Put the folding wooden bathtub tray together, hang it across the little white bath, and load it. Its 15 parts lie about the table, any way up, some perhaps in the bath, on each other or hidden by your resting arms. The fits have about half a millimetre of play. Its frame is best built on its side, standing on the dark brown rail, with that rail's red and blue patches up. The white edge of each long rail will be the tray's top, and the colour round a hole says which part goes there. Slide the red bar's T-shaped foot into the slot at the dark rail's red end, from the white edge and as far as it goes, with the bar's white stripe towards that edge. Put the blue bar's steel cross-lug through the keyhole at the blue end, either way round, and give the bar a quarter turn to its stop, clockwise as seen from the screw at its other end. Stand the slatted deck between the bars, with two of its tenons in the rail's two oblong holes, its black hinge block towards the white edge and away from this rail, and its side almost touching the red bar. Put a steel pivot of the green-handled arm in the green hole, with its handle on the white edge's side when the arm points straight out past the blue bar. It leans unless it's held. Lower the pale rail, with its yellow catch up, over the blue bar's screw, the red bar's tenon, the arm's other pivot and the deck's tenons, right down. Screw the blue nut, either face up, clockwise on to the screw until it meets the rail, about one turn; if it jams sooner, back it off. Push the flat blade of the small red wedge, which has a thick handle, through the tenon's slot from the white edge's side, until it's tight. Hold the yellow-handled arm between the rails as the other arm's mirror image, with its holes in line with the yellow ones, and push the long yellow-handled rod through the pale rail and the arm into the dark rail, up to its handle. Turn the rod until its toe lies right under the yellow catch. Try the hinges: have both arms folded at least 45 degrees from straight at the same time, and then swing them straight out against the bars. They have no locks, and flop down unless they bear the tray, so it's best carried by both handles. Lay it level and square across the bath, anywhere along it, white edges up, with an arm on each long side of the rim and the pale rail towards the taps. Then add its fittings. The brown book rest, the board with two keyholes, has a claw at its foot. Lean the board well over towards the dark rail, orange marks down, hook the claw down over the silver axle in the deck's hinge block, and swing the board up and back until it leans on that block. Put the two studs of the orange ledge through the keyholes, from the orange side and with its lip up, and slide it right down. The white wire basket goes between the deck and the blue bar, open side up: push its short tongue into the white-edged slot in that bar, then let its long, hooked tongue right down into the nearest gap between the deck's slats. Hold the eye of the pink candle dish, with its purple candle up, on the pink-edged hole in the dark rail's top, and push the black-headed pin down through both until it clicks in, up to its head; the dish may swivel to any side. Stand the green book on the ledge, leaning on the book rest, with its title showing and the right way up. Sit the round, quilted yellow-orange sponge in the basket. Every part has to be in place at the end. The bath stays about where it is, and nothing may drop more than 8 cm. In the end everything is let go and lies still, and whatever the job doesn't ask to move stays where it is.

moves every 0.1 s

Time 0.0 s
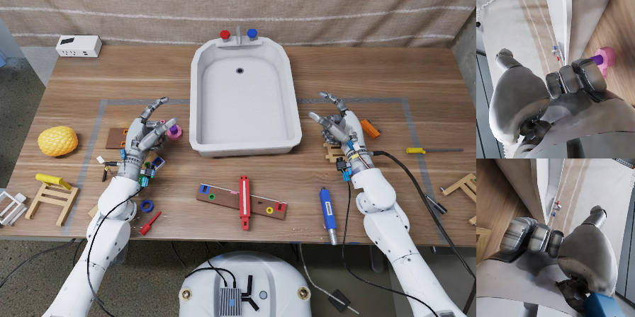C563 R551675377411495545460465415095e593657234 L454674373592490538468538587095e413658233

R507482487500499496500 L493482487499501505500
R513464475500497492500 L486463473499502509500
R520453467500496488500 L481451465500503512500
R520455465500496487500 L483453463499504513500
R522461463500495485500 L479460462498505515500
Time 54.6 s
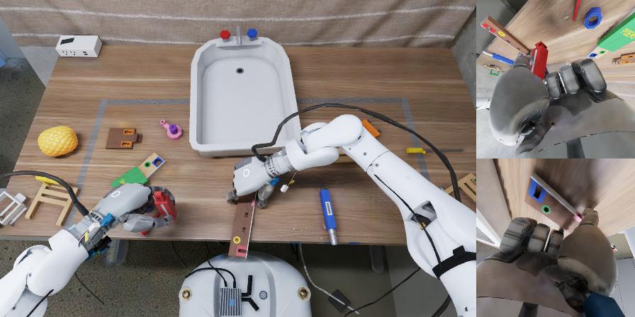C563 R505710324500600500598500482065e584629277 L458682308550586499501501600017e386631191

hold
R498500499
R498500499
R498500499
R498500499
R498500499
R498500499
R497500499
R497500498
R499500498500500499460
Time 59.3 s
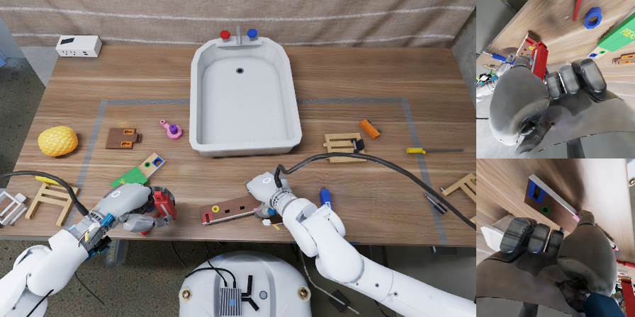C563 R511705320502600502516501401045e602650237 L458682308550586499501501600017e386631191

R495501492499518502490
R495502493499518502490
R493501494499510501490
R493502495
R497500500
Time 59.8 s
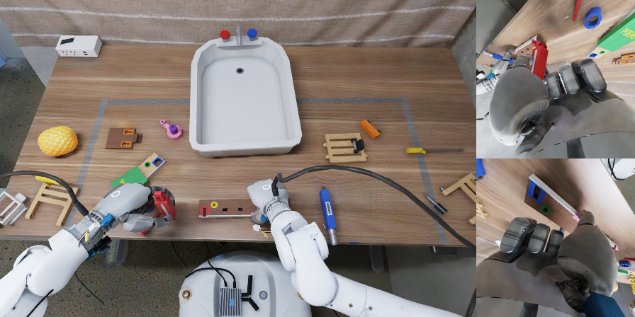C563 R510706317501600500498500400045e594656235 L458682308550586499501501600017e386631191

R499498503
R499497503
R499497503
R499498503
R499498503
R499497503
R499497502
R499498502
R499498503
R499498502
R499497502
R499497502
R499498502
R499498502
R499498502
R499498502
R499498502
R499498502
R499498502
R499498502
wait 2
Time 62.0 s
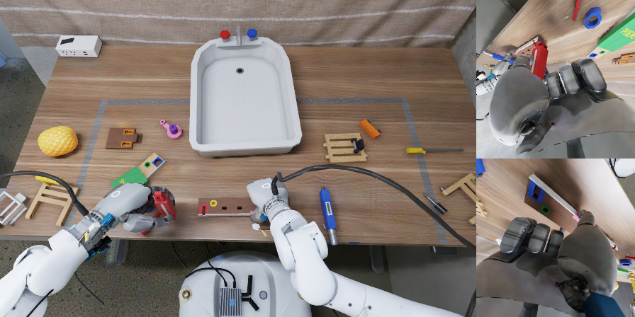C563 R509706318501600500498501400045e594657236 L458682308550586499501501600017e386631191

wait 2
R501504500
R500507500501500501490
R500509499
R501511497
R502508497
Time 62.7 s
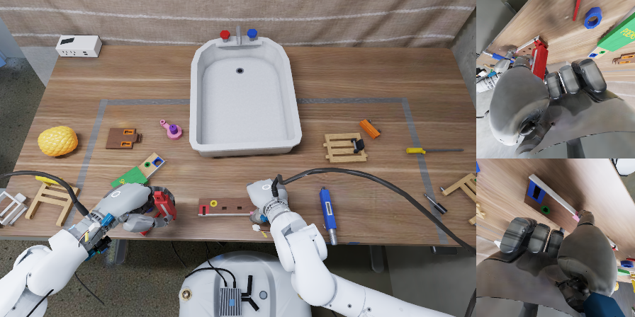C563 R509708318500600502497502400045e594657234 L458682308550586499501501600017e386631191

R501507498
R500507499
R501506498
R500503498
R500502498
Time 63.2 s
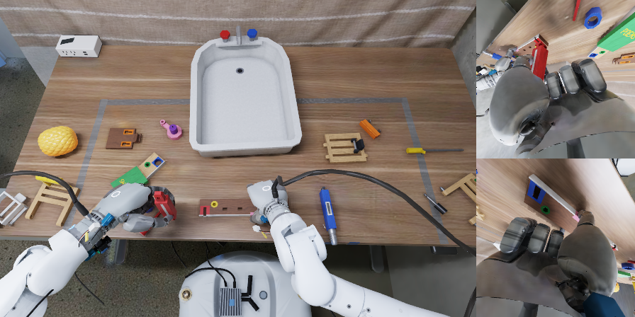C563 R510710318500600502497502400045e593657234 L458682308550586499501501600017e386631192

R500502498
R500502498
R500502498
R500502498
R500502498
R500501499 L510511500
L520522501
L520521499
R500501499 L520520499
L519520501
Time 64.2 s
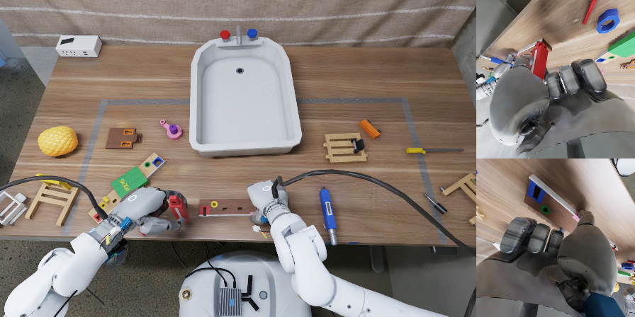C563 R510710318500600502497502400045e593657233 L465691308550587500500500600017e387635194

L520520499
L513512499
L510509500
L509509501
L510510500
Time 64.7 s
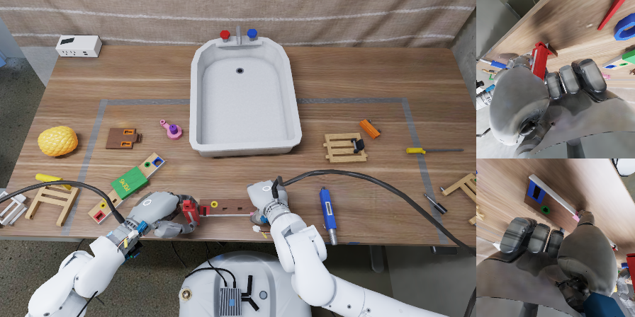C563 R510710318500600502497502400045e593657233 L470696308550587499501501600017e389639196

L508508500
L507507501
L506506501
L506506500
L505506500
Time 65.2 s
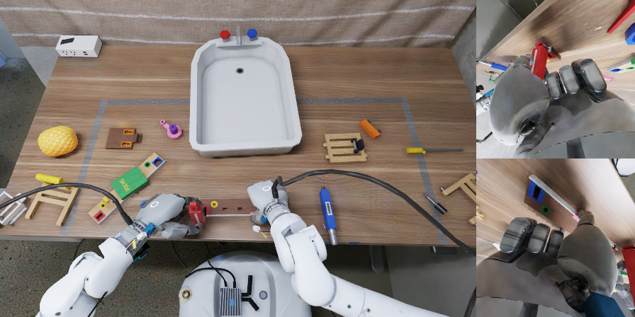C563 R510710318500600502497502400045e593657233 L474700308550586499501501600017e391641197

L505505500
L503503500
hold
hold
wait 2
L501501503502500500490
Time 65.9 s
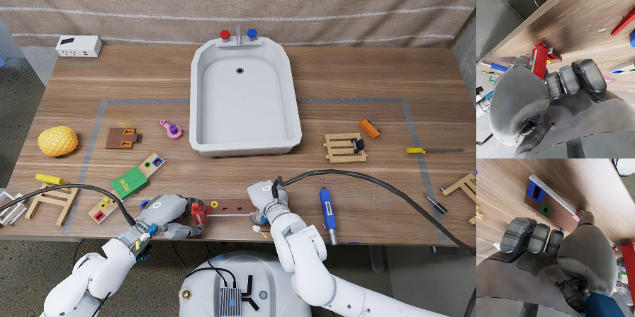C563 R510710318500600502497502400045e593657233 L475701308550586500500500600017e392642198

L502503505
L504504505502500499490
L504503505503501499490
L502502502
hold
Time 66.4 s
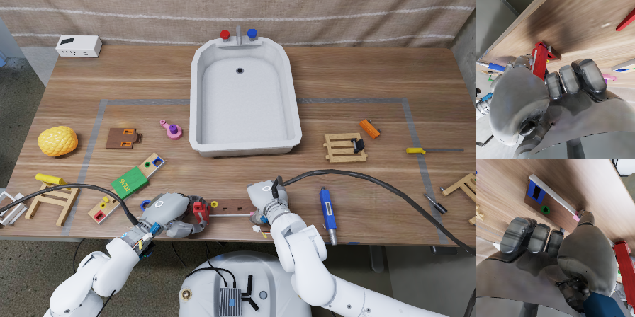C563 R510710318500600502497502400045e593657233 L476702310551586503501497600017e393644199

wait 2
L501500500
L501500501
L501500503
L500500505
L500500505
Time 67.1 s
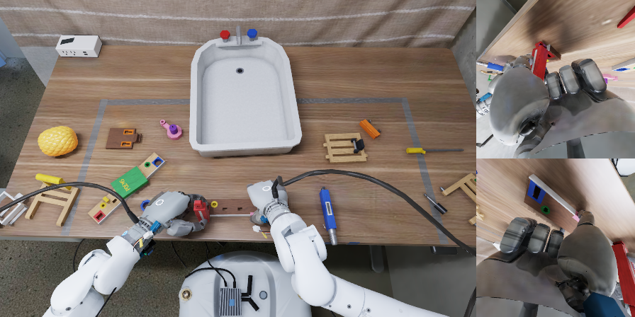C563 R510710318500600502497502400045e593657233 L476702311551586503501496600017e393645200

L500500505
L500500505
L500500505
L500500505
L500500505
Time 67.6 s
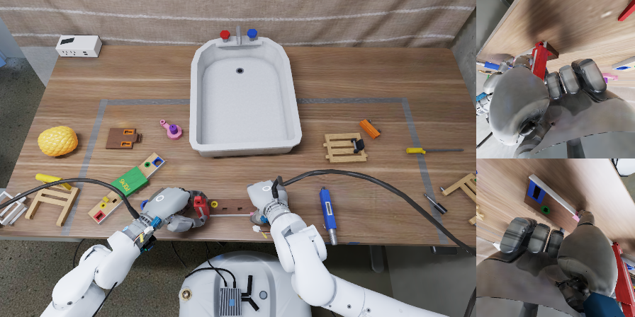C563 R510710318500600502497502400045e593657233 L476702314551586503501496600017e394645202

L500500505
L500500505
L500500505
L500500505
L500500503
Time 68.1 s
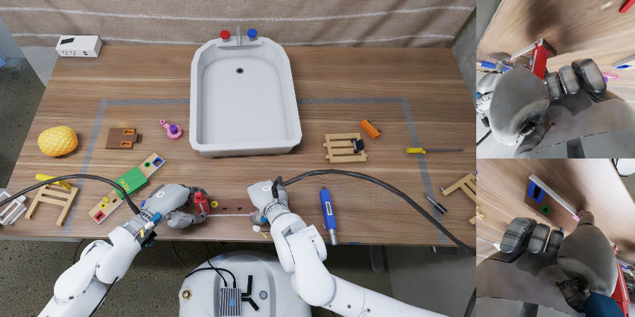C563 R510710318500600502497502400045e593657233 L476702316551586503501496600017e394646204

L500500502
L501500502
L501500502
L500500502
L500500502
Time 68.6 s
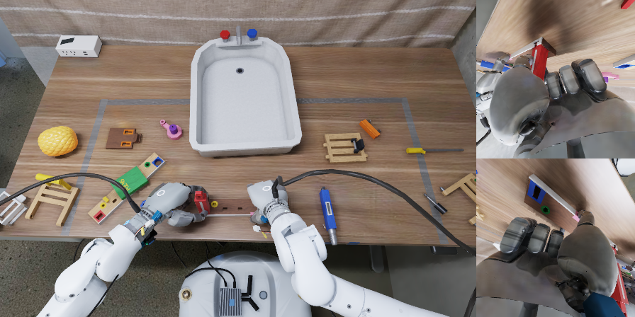C563 R510710318500600502497502400045e593657234 L476702317551586502501496600017e394647204

hold
hold
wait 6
R499501499500499500522 L499501501500499500522
R499501499500499500522 L499500501500499500522
R499501499500499500519 L500500501500500500516
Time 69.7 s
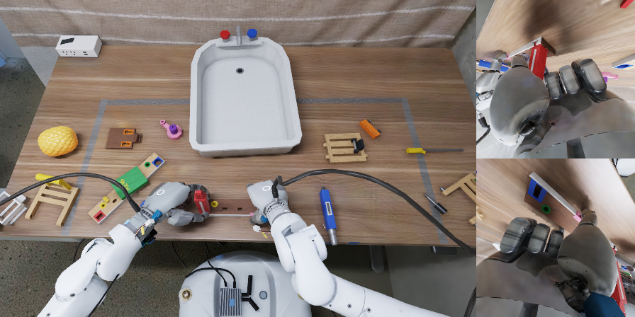C563 R510710318500600502498502400059e594657234 L476702317551586503501496600033e395647204

R500500499500500500505
hold
hold
hold
R500491499 L492497498
R500484500 L485494498
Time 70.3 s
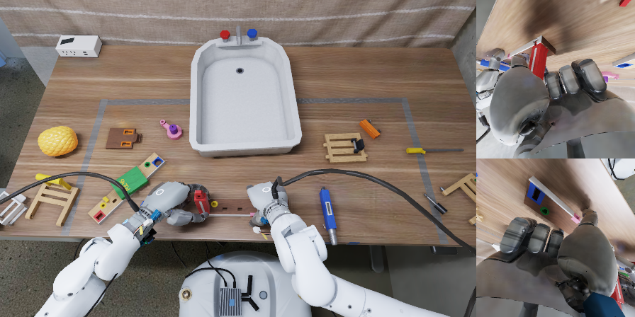C563 R510710317501600499498499400062e594657234 L475701317552586502502496600033e394646204

R500479504 L482494499
R500482508503501501500 L489497499
R501484508 L491498499
R502485507 L492497498
R501483508 L491497499
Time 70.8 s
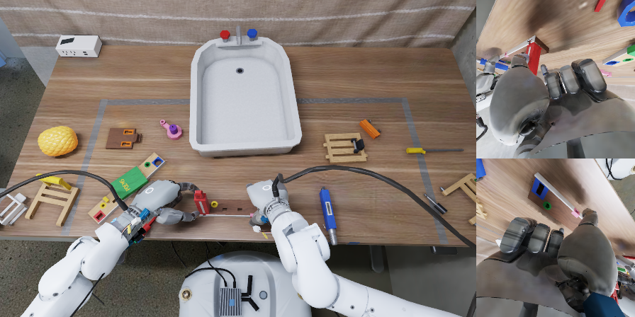C563 R509705316500600499498499400062e594656235 L470699317551586503501496600034e392643204

R501484509 L492497499
R501485509 L492497499
R501485508 L492498499
R502485508 L492498498
R501488508 L495499498
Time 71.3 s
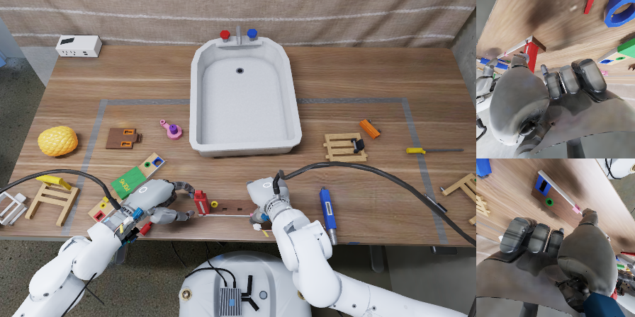C563 R510701316500600499498499400062e594656236 L467697317551586503501496600034e390641203

R501491508 L498500499
R501493507
R501493507
R501493507
R501493507
R501494507
R501495505
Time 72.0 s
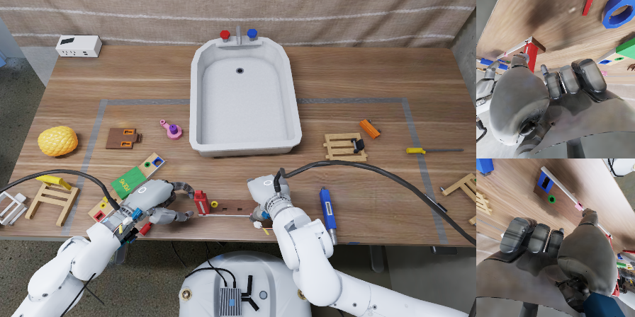C563 R510700317500600500498500400062e595656237 L466697317551586503501496600034e390641203

R501497503
R500498503
R500498502
R500498502
R500498502
R500498502
R500498502
R500498502
R500499502
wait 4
R514497497504496498500
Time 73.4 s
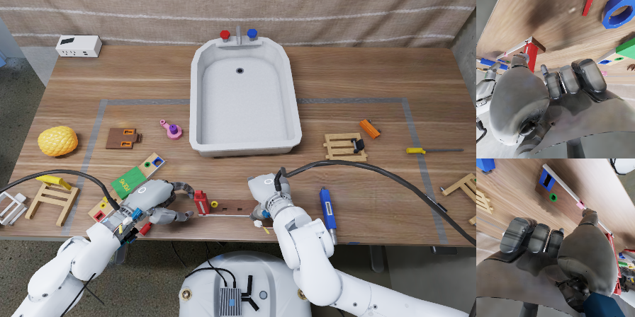C563 R510698318500600503498503400062e596654236 L466697317551586503501496600034e390641203

R529495495507491495500
R532497493506492494500
R533498492506491494496
R535497491508489494500
R533498493507492494500
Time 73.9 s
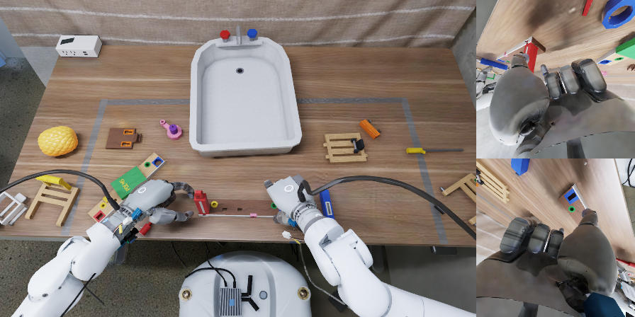C563 R525695316508598517515515402061e614641228 L466697317551586503501496600034e390641203

R532499491506491494500
R534498489508489494500
R529499493506492494500
R528502490506491493500
R530499490509488493500
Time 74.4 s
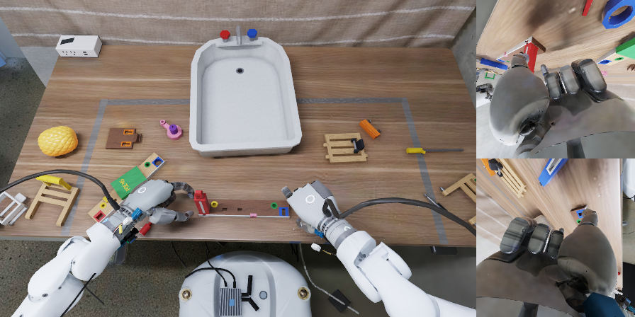C563 R536693313511595530531525408061e625622223 L466697317551586503501496600034e390641203

R536502488509487491494
R535504486509487491494
R534506485510485491500e504479453
R539507481513482490500e503491436
R544508479514479488500e502497429
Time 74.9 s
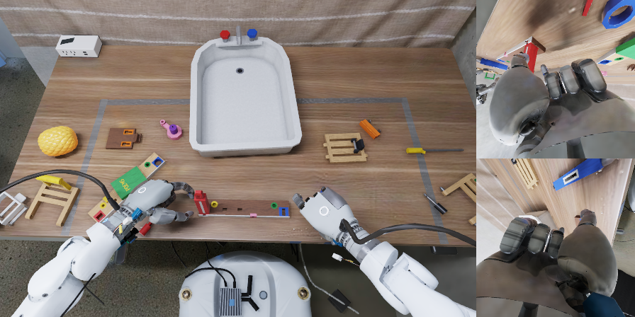C563 R544691311512587548551536422054e628611212 L466697317551586503501496600034e390641203

R552512477515479486500e500498427
R559517476514481484494e499497434
R556522476512484485494e498496448
R539521481508489490500
R518513487508489493500
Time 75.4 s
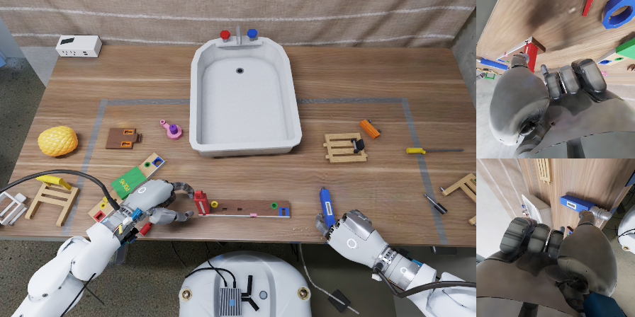C563 R560695302510570570579538451048e627612192 L466697317551586503501496600034e390641203

R512513488509488493500
R510513489510488493500e497507491
R507515488508489493500e496510492
R504512492507491495500
R502508495506492496500
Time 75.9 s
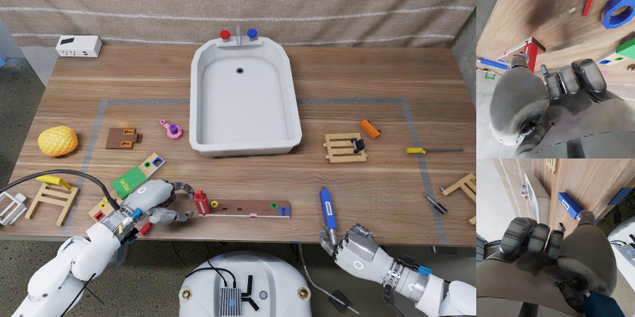C563 R562700298502557582591534475048e626614190 L466697317551586503501496600034e390641203

R502506497503496498500
R501506497503497498500e497507495
R499506495504495497500e497509495
R500507495504494497500
R501507496505494497500
